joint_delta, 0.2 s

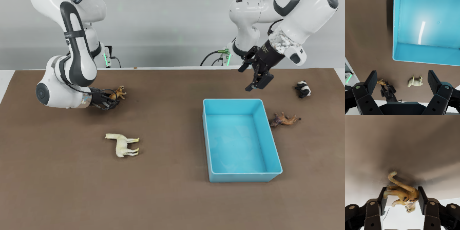R joints 3 8 1 -139 35 110 27, 338 -254 18, -49 50 -72, -71 -70 0, 52. L joints -4 -20 -7 -132 -30 113 -90, 447 251 242, 1 -43 -90, 100 8 -3, 88. Camera 1049 -42 888, -58 5 -81, 4 100 3

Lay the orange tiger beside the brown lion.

R502474503506499474523460
